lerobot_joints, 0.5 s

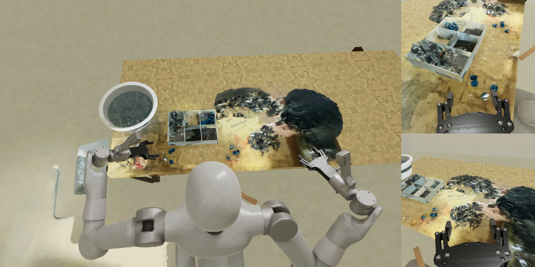R joints -43 31 89 -126 45 50 72, 256 -422 243, 87 39 -29, 41 -91 0, 71. L joints 5 60 -15 -104 -32 29 -74, 385 263 94, 34 -78 -52, -91 -41 2, 71. Camera -95 45 1158, 46 -2 -89, -5 -100 -1
{"right_j1.pos": -42.8, "right_j2.pos": 30.5, "right_j3.pos": 89.4, "right_j4.pos": -125.7, "right_j5.pos": 44.9, "right_j6.pos": 50.1, "right_j7.pos": 72.2, "right_grip.pos": 100, "left_j1.pos": 4.8, "left_j2.pos": 59.6, "left_j3.pos": -15.5, "left_j4.pos": -104.3, "left_j5.pos": -31.9, "left_j6.pos": 28.5, "left_j7.pos": -73.8, "left_grip.pos": 100}

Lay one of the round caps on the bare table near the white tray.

{"right_j1.pos": -42.8, "right_j2.pos": 30.5, "right_j3.pos": 89.4, "right_j4.pos": -125.7, "right_j5.pos": 44.9, "right_j6.pos": 50.1, "right_j7.pos": 72.2, "right_grip.pos": 100, "left_j1.pos": -9.2, "left_j2.pos": 67.2, "left_j3.pos": 1.7, "left_j4.pos": -97.9, "left_j5.pos": -31.6, "left_j6.pos": 24.4, "left_j7.pos": -75.2, "left_grip.pos": 100}
